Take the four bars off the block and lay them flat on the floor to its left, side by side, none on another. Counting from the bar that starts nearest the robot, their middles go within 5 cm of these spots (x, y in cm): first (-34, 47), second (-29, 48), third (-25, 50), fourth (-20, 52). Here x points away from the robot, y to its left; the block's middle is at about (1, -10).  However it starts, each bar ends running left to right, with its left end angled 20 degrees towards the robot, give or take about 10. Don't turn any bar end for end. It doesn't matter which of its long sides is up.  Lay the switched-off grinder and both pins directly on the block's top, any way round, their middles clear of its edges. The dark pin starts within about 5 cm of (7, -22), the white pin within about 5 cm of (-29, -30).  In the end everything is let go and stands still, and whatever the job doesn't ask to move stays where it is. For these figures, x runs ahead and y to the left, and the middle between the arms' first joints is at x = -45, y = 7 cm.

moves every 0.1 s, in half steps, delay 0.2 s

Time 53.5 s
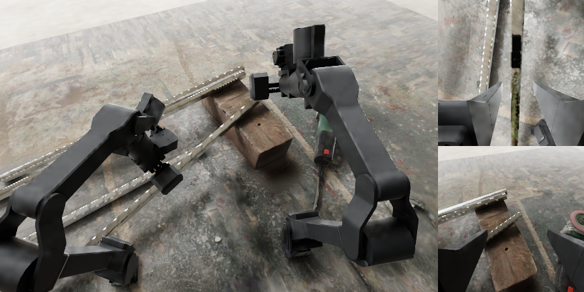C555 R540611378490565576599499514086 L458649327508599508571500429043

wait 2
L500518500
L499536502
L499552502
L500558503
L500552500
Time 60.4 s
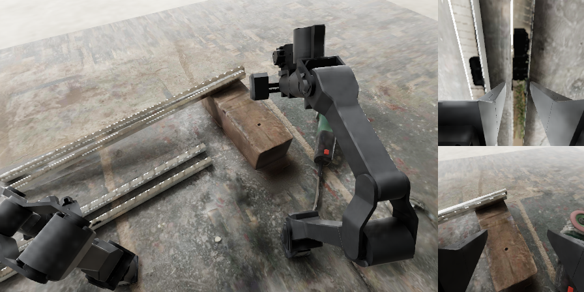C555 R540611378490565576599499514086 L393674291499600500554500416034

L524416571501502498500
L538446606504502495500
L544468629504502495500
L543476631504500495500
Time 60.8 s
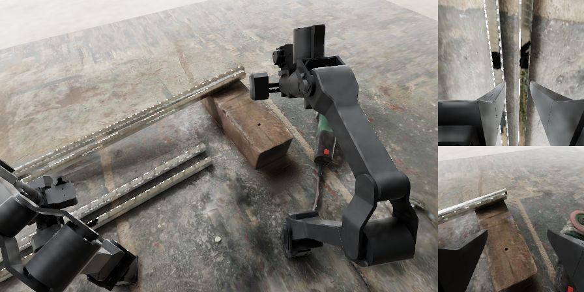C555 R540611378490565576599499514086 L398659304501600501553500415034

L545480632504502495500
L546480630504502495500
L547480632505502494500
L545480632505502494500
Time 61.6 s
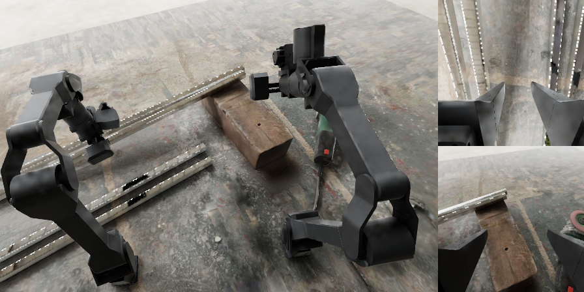C555 R540611378490565576599499514086 L416651357507600505551501414038

L525486580
L518490554
L507496523
L504498508
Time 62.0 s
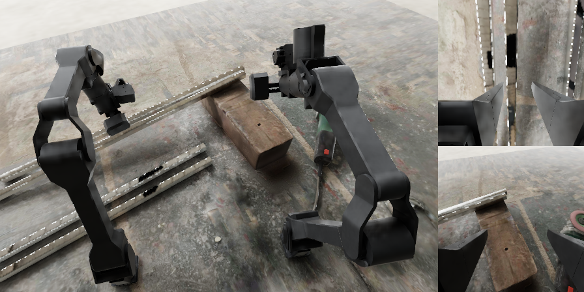C555 R540611378490565576599499514086 L422649374509599506549501413038

hold
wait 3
L499518502
L499536502
L499554502
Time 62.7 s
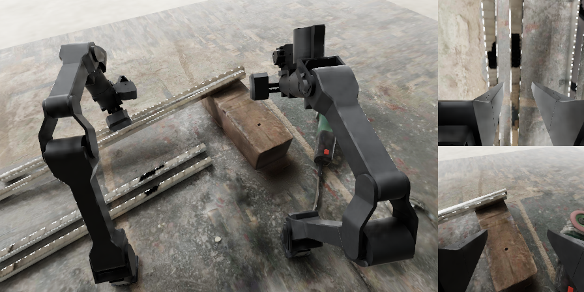C555 R540611378490565576599499514086 L422650375509599506549501413038

L497558503
L499552502
L500542500
L500522500
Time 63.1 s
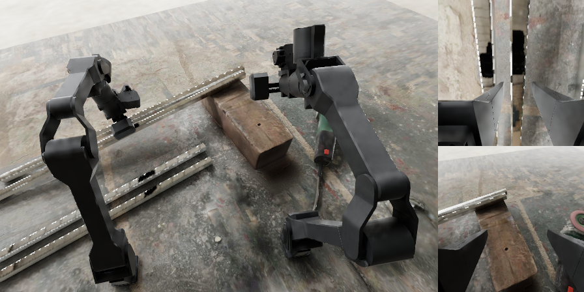C555 R540611378490565576599499514086 L422661375509599506549501413038

L499508502
hold
hold
hold
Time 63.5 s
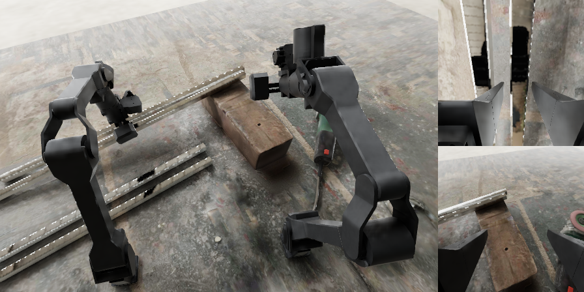C555 R540611378490565576599499514086 L422664375509599506549501413038

hold
L500500500500500497462
L500500500500500497462
L500500500500500500477
L503500500500500500483
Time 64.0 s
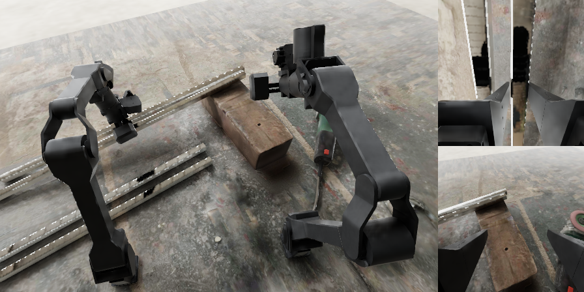C555 R540611378490565576599499514086 L422664375510599506550500413018

L503502500500500500483
L503500500500500500483
L498488496
L498476496
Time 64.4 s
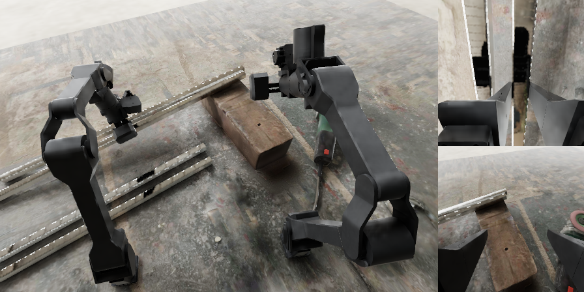C555 R540611378490565576599499514086 L422664375509599506550501413018

L495456496
L494442495
L494450495
L495462496
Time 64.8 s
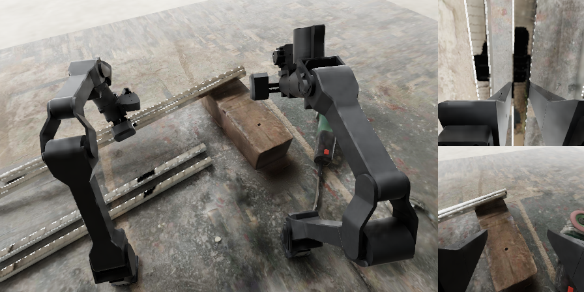C555 R540611378490565576599499514086 L421658374510599505550499413018

L498480499
L497490500
L499496502
L499494502
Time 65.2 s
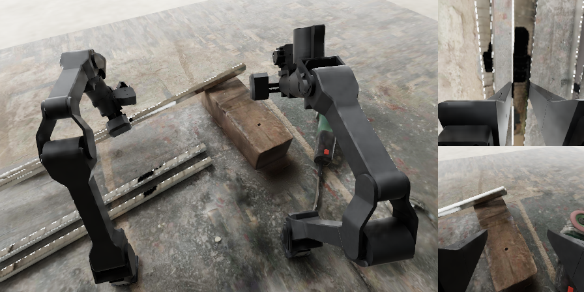C555 R540611378490565576599499514086 L421653373510599505550499413018

L499496502
L497496503
L499496502
hold
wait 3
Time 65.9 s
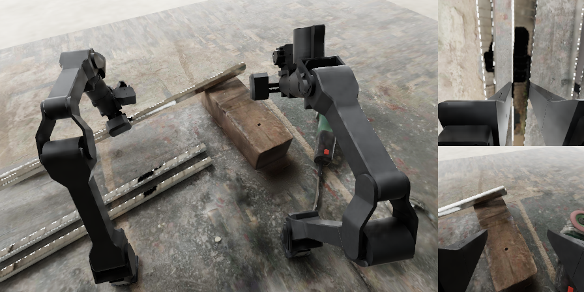C555 R540611378490565576599499514086 L421653374509599506550500413018

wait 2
L491502485
L480502471
L463504447500498500490
L451506427
L436508404500496500490
L429510391499494502490
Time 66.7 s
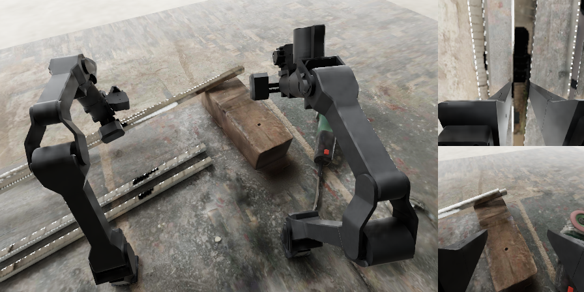C555 R540611378490565576599499514086 L414653364510599506551500414018

L425520387497494503490
L425528387496496505490
L428544389495498506490
L430554393494500508490
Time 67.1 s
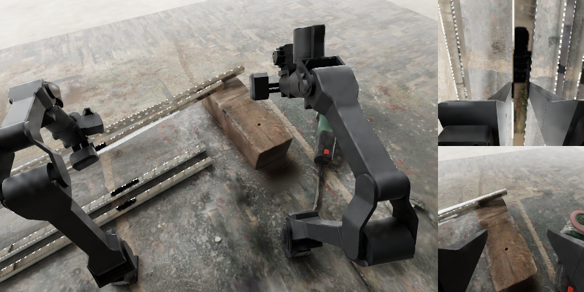C555 R540611378490565576599499514086 L399656342508600505554500416018

L435560403492500509490
L438560408494500511490
L450550428495500509490
L463542444495500506490
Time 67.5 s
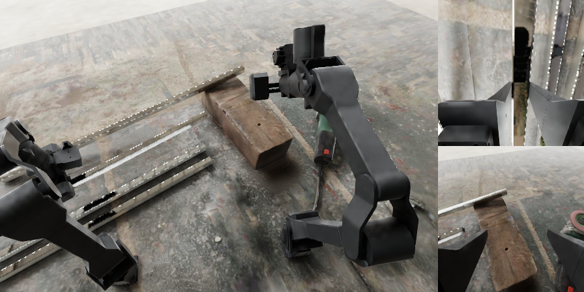C555 R540611378490565576599499514086 L386667322502600501554500416018

L480534474
L494532492
L499530502
L502528501
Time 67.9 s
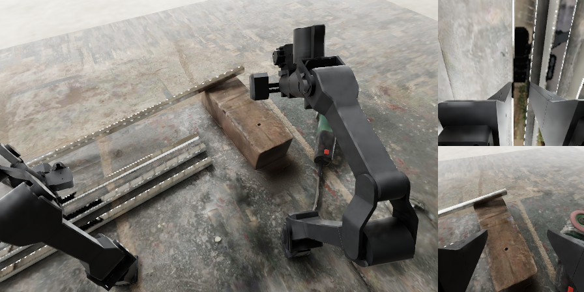C555 R540611378490565576599499514086 L381674314499600500554500416018

L501516498500500500519
L500506500500500500519
L500502500500500500517
hold
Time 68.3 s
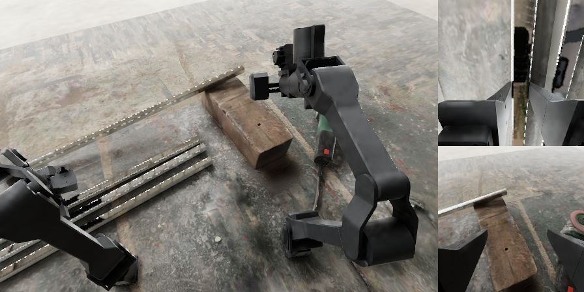C555 R540611378490565576599499514086 L381678315499600500554501416037

hold
L504502498
L504502498
hold
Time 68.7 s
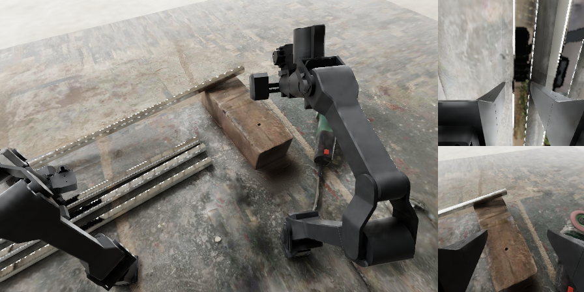C555 R540611378490565576599499514086 L381678315499600500554501416034

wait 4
L500482500
L500462500
L505428509
L512406520501500498500
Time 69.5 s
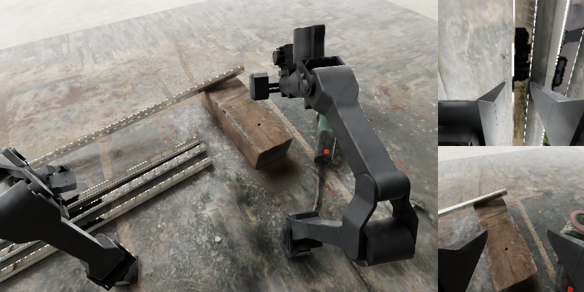C555 R540611378490565576599499514086 L381675315499600500554501416034

L533418561505502497500
L552442594507504495500
L561464615508504496500
L563474616508504496500
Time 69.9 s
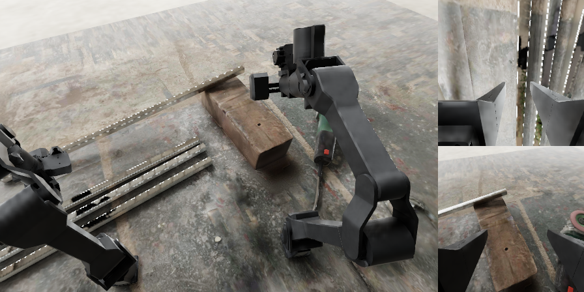C555 R540611378490565576599499514086 L387659326501600502552501415034

L566480618509504495505
L563480619509504495505
L563480619509504495500
L564478617508504496500
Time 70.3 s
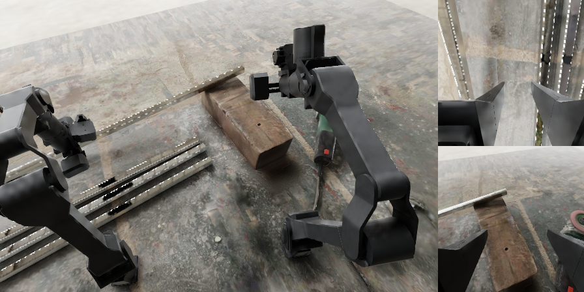C555 R540611378490565576599499514086 L400655349504600508550505414039

L566480618507504495500
L566480618507504495500
L558482606507504495500
L554482596508502496500
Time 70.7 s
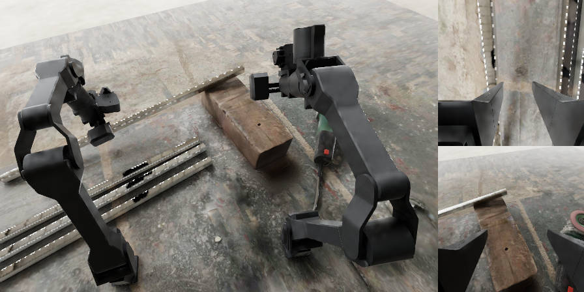C555 R540611378490565576599499514086 L413651373507599512548508412039

L537488569505502497504
L525492546504502498504
L509496520
L504500508
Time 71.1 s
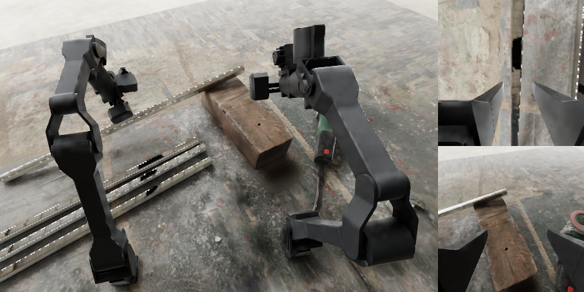C555 R540611378490565576599499514086 L421649388509598516547510412043

hold
hold
hold
hold
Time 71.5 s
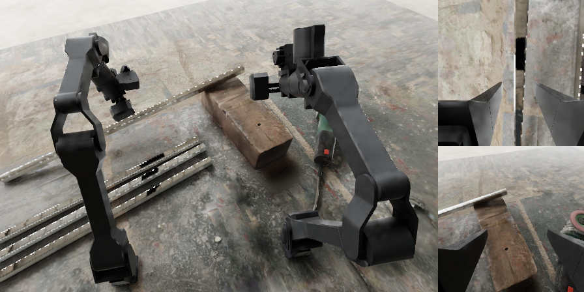C555 R540611378490565576599499514086 L422649389509598516546510412043

L500516500496500499500
L500534500493500499500
L503554500488500498500
L501560498487500497500
L500554500488500498500
L503544500491500498500
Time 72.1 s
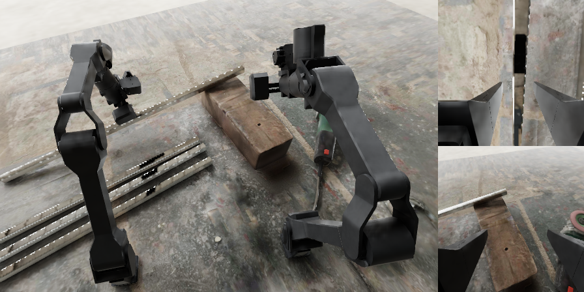C555 R540611378490565576599499514086 L422658388510599509547504412043

L500522500
L500508500
hold
hold
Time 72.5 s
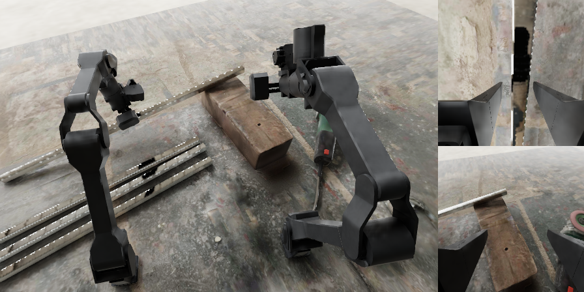C555 R540611378490565576599499514086 L422663388511599506547500412043

L500500500500500500460
L502502501500500500460
L500500500500500500473
L503500500500502500483
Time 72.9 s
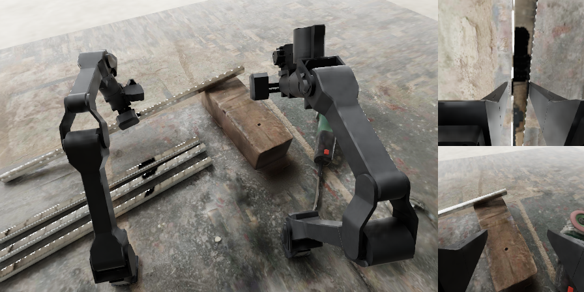C555 R540611378490565576599499514086 L422663389511599506547500412018

L500500500500500500483
L500500500500500500483
L500488497
L497476495503500503490
L494458495506500502490
L495442493507498504490
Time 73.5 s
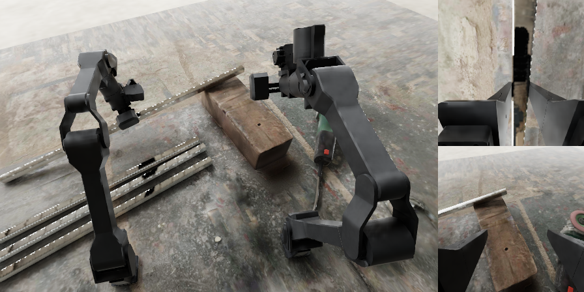C555 R540611378490565576599499514086 L422662388511599505547500412018

L495450496507498504490
L497464495506500502490
L497482500
L498490499
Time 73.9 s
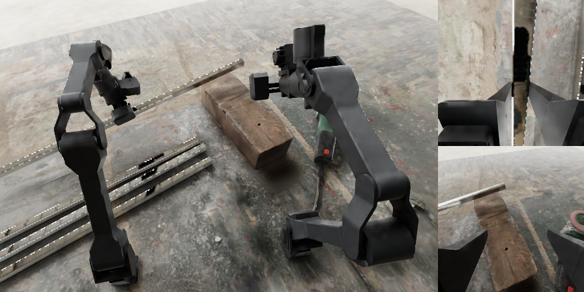C555 R540611378490565576599499514086 L421654387508599510547504412018

L500494500
L500496500
L502496501
L502494501
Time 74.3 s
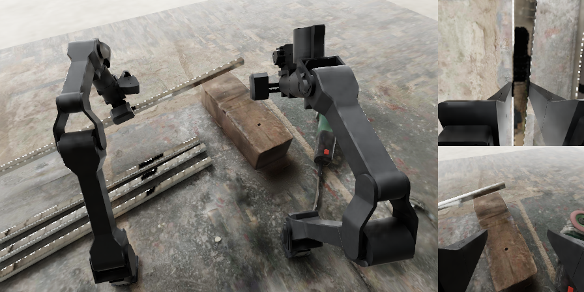C555 R540611378490565576599499514086 L421653387508599510547504412018

hold
hold
hold
hold
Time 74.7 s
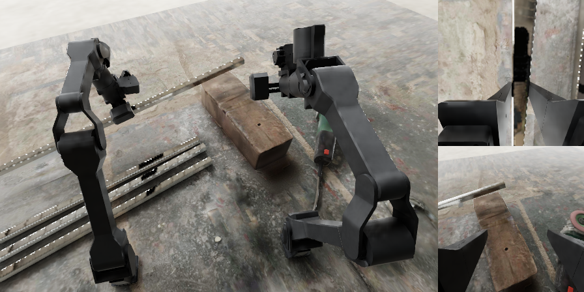C555 R540611378490565576599499514086 L421653387508599510547505412018

L490500487
L482502475497498500490
L464506452497496500490
L454504436498494499490
L437508415496494499490
L429508403494494498490
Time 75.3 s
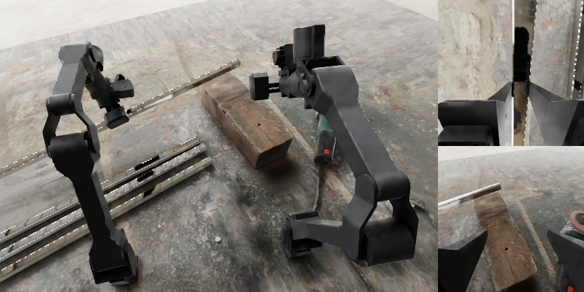C555 R540611378490565576599499514086 L415653378508599509549504413018

L424514394493494499490
L424518394494494501490
L425530395495496503490
L426540398495498506490
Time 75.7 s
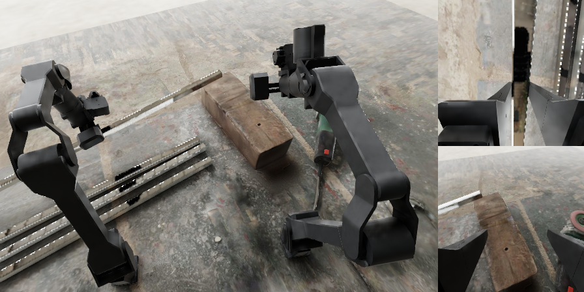C555 R540611378490565576599499514086 L400654358509599506553501415018

L428552402494498508490
L429558403492498509490
L436556414492500509490
L442552422492500509490
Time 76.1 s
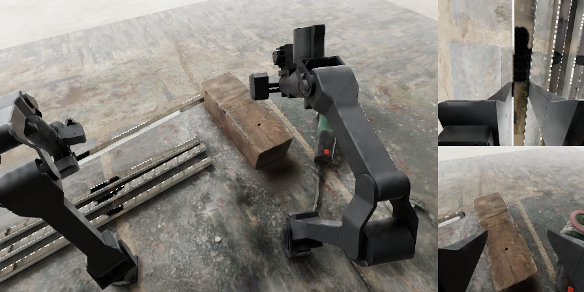C555 R540611378490565576599499514086 L385663338505600503554500416018

L457542442495500506490
L469536456496500505490
L486532479
L496532492
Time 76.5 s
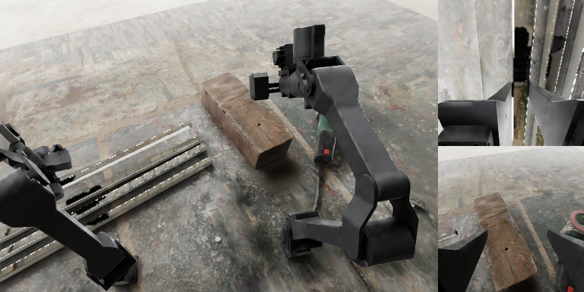C555 R540611378490565576599499514086 L376672326500600500554500416018

L500530500
L501526498
L501516498500500500519
L500508497500500500519
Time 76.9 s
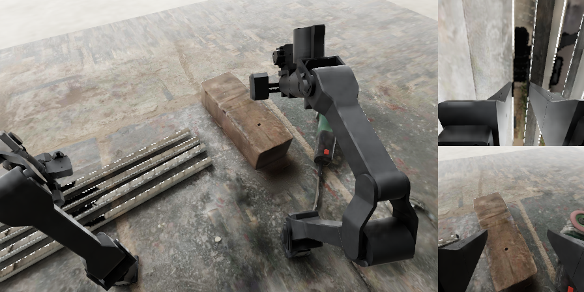C555 R540611378490565576599499514086 L375677325499600500554500416018

L501504498498500499517
L503504497
hold
L503504497
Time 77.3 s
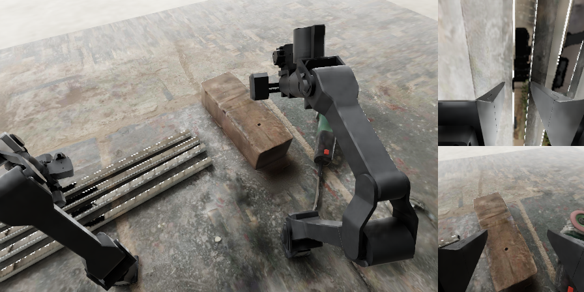C555 R540611378490565576599499514086 L375677325499600500554501416033

L503504497
hold
hold
hold
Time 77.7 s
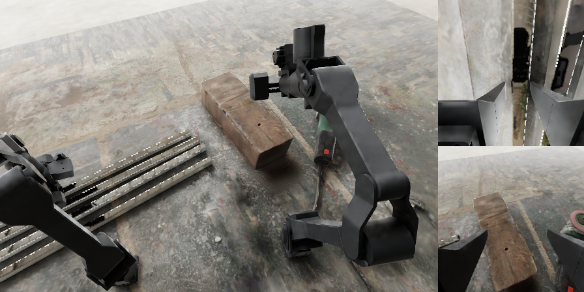C555 R540611378490565576599499514086 L376678325500600500554500416034

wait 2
R507514511493502499493 L500482500
R515526523487504500493 L500464500
R529550547474508500481 L501430498
R539568563466510498486 L505406497
R551584573458514497473 L516386493
R555590578457514499488 L529378487
